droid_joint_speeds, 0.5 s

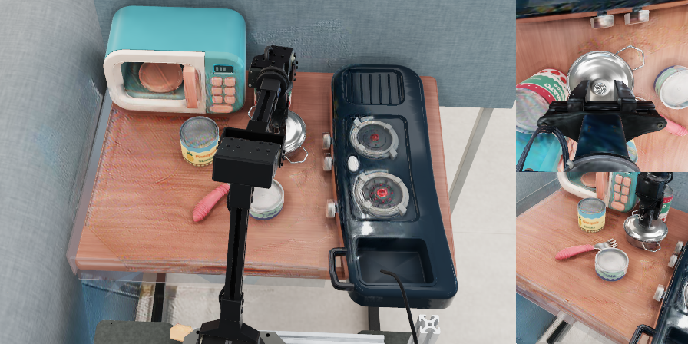R joints -4 32 -14 0 69 -94, 419 -29 63, 2 -1 -100, -100 1 -2, 30. Camera -374 -77 1102, 55 6 -83, 11 -99 0

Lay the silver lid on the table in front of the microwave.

[-0.01, 0.01, -0.02, 0.00, 0.02, 0.01, 1.00]
